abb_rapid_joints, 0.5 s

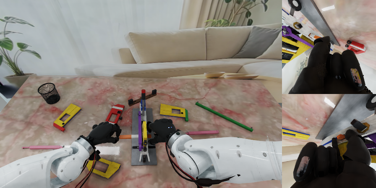R joints -26 -46 -27 -100 -3 30 -33, 419 -62 75, -2 66 -75, -100 -3 0, 33, tips -4 -133 192, 7 -169 187, -26 -133 97, -14 -131 88, 7 -125 77. L joints 57 -41 -7 -89 5 -1 34, 421 72 76, 4 -78 -62, 100 4 0, 0, tips -24 142 186, -26 133 172, -41 124 94, -31 126 85, -12 122 85. Camera 96 -12 689, 68 -1 -73, 0 -100 1
T_ROB_R: MoveAbsJ [-25.8,-45.7,-27.4,-99.7,-3.0,29.6,-32.6], vmax, fine, tool0;
T_ROB_R: g_MoveTo 32.7;
T_ROB_R: Set_thumb [-4.1,-132.8,192.3];
T_ROB_R: Set_index [7.2,-169.2,187.2];
T_ROB_R: Set_middle [-26.1,-133.2,96.6];
T_ROB_R: Set_ring [-13.6,-130.6,87.8];
T_ROB_R: Set_little [7.3,-125.0,76.9];
T_ROB_L: MoveAbsJ [57.4,-41.0,-7.0,-89.4,5.3,-1.3,34.4], vmax, fine, tool0;
T_ROB_L: g_MoveTo 0.0;
T_ROB_L: Set_thumb [-24.0,142.3,186.1];
T_ROB_L: Set_index [-25.8,132.9,171.9];
T_ROB_L: Set_middle [-40.7,123.7,93.6];
T_ROB_L: Set_ring [-30.6,125.7,85.2];
T_ROB_L: Set_little [-12.0,122.5,84.7];

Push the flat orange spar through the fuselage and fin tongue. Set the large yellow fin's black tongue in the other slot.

T_ROB_R: MoveAbsJ [-25.8,-45.7,-27.4,-99.7,-3.0,29.7,-32.6], vmax, fine, tool0;
T_ROB_R: g_MoveTo 32.2;
T_ROB_R: Set_thumb [-4.1,-132.4,192.4];
T_ROB_R: Set_index [7.0,-169.6,187.5];
T_ROB_R: Set_ring [-13.7,-130.7,87.8];
T_ROB_L: MoveAbsJ [57.2,-40.2,-6.8,-90.2,5.6,-2.0,33.9], vmax, fine, tool0;
T_ROB_L: g_MoveTo 0.6;
T_ROB_L: Set_index [-26.1,133.8,172.7];
T_ROB_L: Set_ring [-30.7,125.8,85.1];
